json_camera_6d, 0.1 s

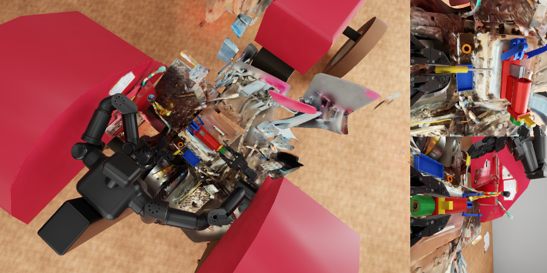R 108 82 1351, -67 -59 44, 70 -71 11, 37. L -210 121 1394, 46 4 89, 63 69 -36, 16. Camera 1586, 0 -15 -99
{"right": {"position": [0.108, 0.082, 1.351], "rotation": [-0.250, -0.378, -0.891, 0.696, -0.710, 0.105], "gripper": 0.037}, "left": {"position": [-0.210, 0.121, 1.394], "rotation": [0.622, -0.726, -0.293, 0.632, 0.686, -0.359], "gripper": 0.016}}

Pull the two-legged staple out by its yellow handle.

{"right": {"position": [0.103, 0.080, 1.355], "rotation": [-0.250, -0.383, -0.889, 0.694, -0.712, 0.111], "gripper": 0.038}, "left": {"position": [-0.210, 0.120, 1.394], "rotation": [0.622, -0.726, -0.295, 0.633, 0.687, -0.357], "gripper": 0.000}}
